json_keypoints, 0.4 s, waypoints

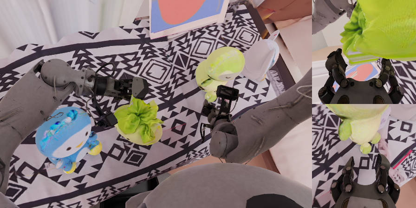R 337 -252 58, 70 -23 -67, -26 -96 6, 65. L 346 52 155, -14 -97 -19, 3 18 -98, 106. Camera 151 202 856, 22 -27 -94, -6 -96 26
{"right": {"points": [253.0, -224.2, 138.1, 348.5, -211.5, 54.9, 326.3, -293.2, 60.2]}, "left": {"points": [363.1, 169.1, 177.4, 348.1, 64.0, 93.4, 344.0, 40.9, 216.7]}}

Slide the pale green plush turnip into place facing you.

{"right": {"points": [250.9, -224.1, 141.9, 346.4, -211.1, 58.5, 324.1, -293.9, 64.3]}, "left": {"points": [361.1, 169.1, 175.5, 345.7, 64.2, 91.2, 342.1, 40.8, 214.5]}}
